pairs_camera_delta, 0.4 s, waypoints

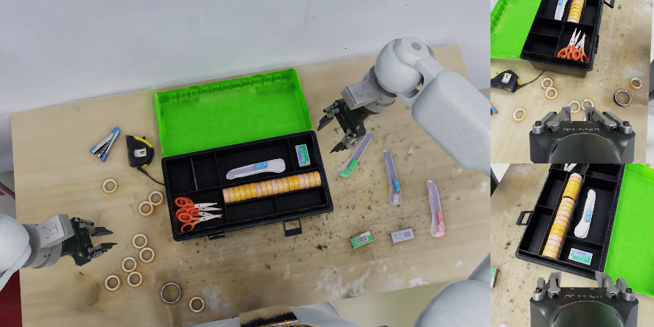R 182 -52 1248, -36 42 83, -44 -86 24, 56. L -281 158 1163, 42 7 91, 39 89 -24, 24. Camera 1340, 0 -27 -96

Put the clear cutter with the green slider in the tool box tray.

R: position x=+60 y=-16 z=+27 rotation rx=+0.8 ry=-3.3 rz=-15.5 | L: position x=+0 y=+0 z=+0 rotation rx=+0.0 ry=+0.1 rz=-0.1 grip=-1
